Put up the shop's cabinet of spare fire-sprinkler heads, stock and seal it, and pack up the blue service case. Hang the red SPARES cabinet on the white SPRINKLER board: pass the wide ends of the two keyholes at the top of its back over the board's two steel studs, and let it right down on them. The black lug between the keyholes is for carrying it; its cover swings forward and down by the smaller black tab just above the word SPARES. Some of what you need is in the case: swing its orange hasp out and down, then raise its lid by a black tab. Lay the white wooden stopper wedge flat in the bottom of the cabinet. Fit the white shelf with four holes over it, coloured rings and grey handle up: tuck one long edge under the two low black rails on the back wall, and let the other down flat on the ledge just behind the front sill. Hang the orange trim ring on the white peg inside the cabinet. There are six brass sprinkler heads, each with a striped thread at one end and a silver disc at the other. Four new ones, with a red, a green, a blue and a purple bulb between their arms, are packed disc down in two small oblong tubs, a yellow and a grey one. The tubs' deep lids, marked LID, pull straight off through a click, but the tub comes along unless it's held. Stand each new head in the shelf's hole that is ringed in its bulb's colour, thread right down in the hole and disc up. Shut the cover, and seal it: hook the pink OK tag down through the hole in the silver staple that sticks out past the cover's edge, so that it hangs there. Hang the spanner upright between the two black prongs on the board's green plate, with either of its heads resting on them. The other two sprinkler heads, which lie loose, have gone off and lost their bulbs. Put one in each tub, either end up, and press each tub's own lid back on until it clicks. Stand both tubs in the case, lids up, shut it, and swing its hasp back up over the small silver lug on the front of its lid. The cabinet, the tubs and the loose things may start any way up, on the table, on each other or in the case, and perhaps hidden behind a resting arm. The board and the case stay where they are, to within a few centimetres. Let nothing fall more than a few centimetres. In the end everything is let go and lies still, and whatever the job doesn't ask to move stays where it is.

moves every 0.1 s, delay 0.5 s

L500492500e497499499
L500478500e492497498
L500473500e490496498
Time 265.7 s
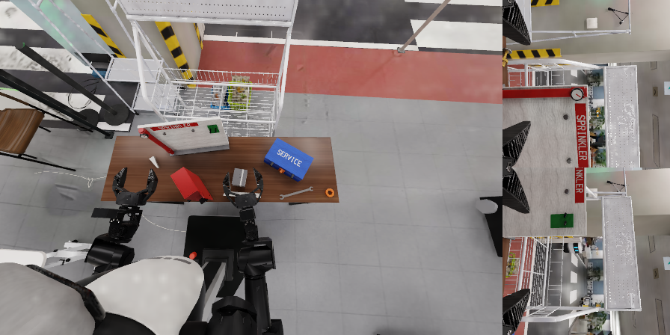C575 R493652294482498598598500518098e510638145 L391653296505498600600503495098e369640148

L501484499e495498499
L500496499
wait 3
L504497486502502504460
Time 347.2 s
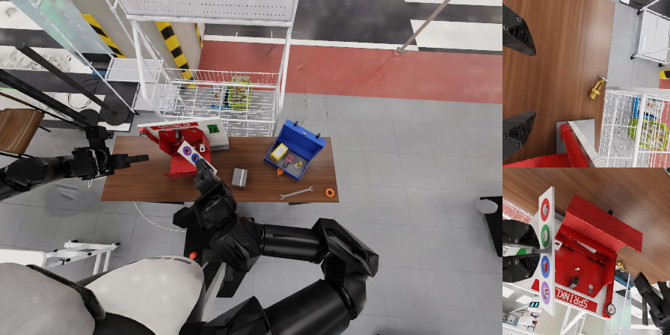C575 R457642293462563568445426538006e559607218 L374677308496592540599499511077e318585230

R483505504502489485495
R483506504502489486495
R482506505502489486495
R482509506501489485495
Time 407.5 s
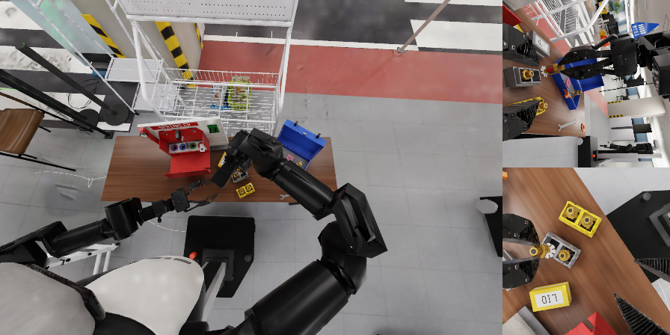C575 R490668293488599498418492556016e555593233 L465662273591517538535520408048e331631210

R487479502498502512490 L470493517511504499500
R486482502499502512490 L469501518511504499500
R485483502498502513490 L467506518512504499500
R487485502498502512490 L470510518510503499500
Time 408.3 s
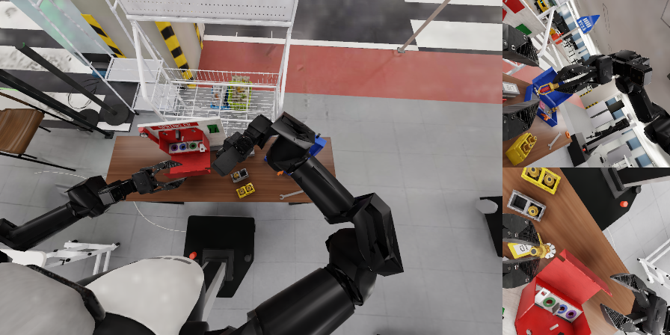C575 R473646293445583493433461563016e558592230 L440644285597497525522551417048e324621213

R478494501497503518490 L494504506
R477501501496503518490
R477504501497502519490
R479506501497502517490
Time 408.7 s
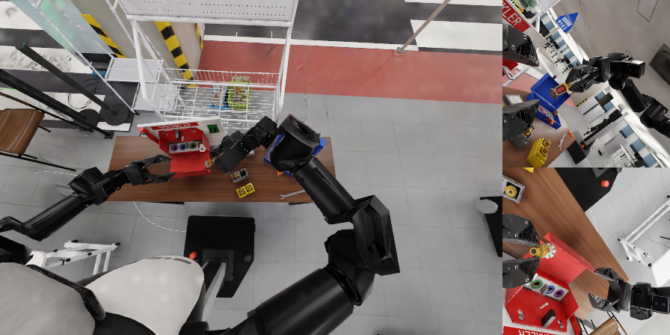C575 R468642294432573492442453566016e558594229 L430646290598492517518562423048e328625216

R483506500497502514490
R486504501497502512490
R493502501498501507490
R494501501499501505490
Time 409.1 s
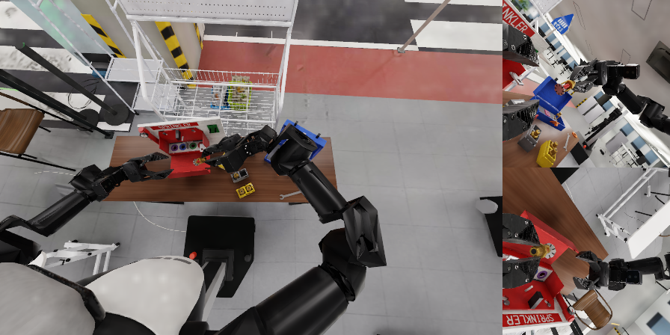C575 R458641294415553493458442570016e556599229 L427648292598492516518564425048e330627219

R492499502500501506490
R491500501499501507490
R493500502499501506490
R493500501499501506490
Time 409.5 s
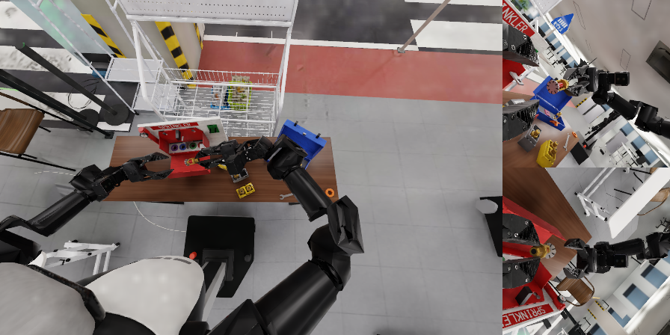C575 R452644294407535493472439574016e552607230 L427648292598492516518564425048e330627219

R493499502500501506490
R495499501500500504490
R498498502
R499497502
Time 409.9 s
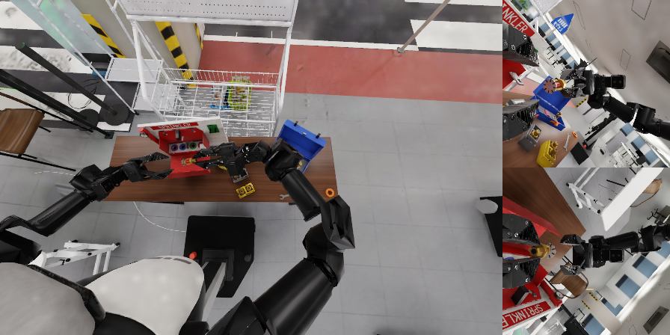C575 R449645294404527494478438575016e550611230 L427648292598492516518564425048e330627219

R499497501
R499497501
R500497501
R500497500
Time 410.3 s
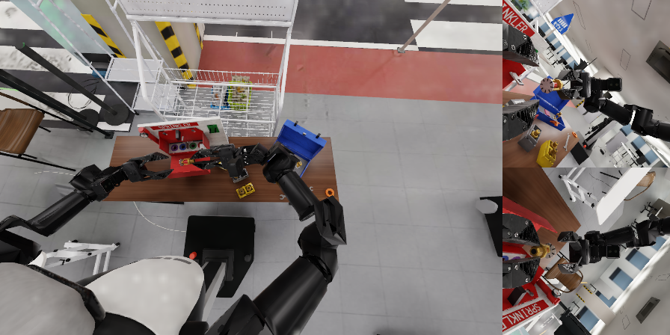C575 R447645294402522495482437576016e548614231 L427648292598492516518564425048e330627219

hold
hold
hold
hold
hold
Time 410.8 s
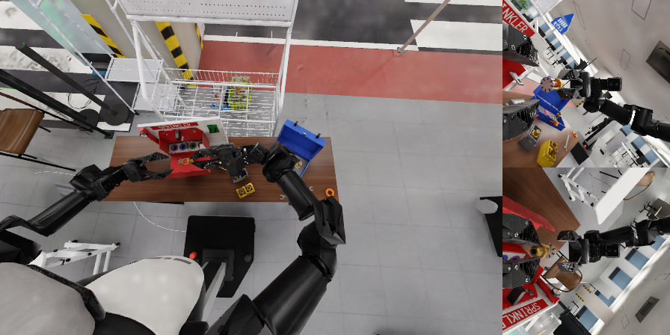C575 R446645294402521495482437576016e548614231 L427648292598492516518564425048e330627219

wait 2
L508499501
L515499502
L518497502499500499500
L514498501
L512499500
L507500500
L506499500
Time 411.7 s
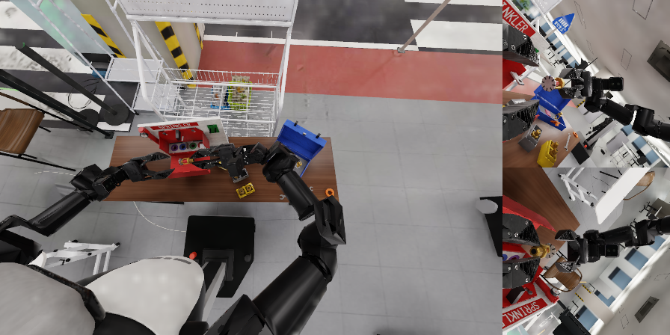C575 R447644294402521495482437575016e548614231 L430648293598492517518564425048e331627219

L507500500
L509499500
L509499500
L507499500
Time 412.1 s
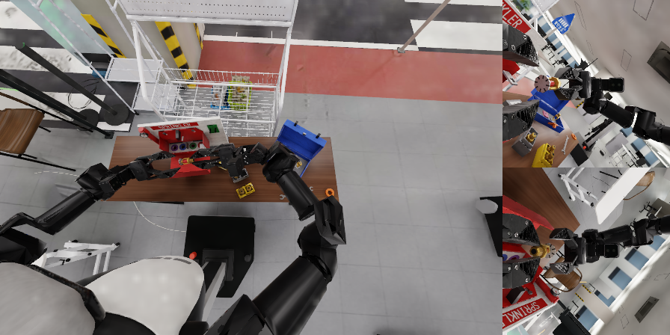C575 R447644294402521495482437575016e548614231 L434647294598491517518563425048e333628220

L504500499500501500460
L502500499500500500460
L501500499500500500462
L501500499500500500473
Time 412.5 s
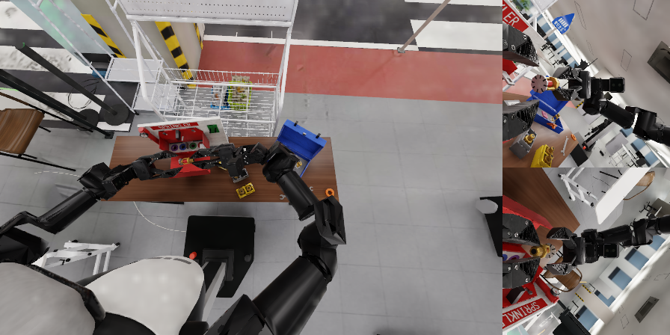C575 R447644294402521495482437575016e548614231 L437647294598492517518563425048e333629221

L500501499499500500473
L500500499499500500473
hold
hold
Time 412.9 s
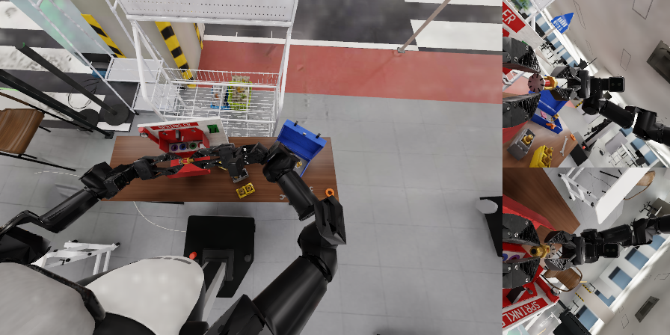C575 R447644295402521495482437575016e548613231 L438647294598491516518564425028e334629221

hold
hold
R499501500500500500516
R499501500500500500516
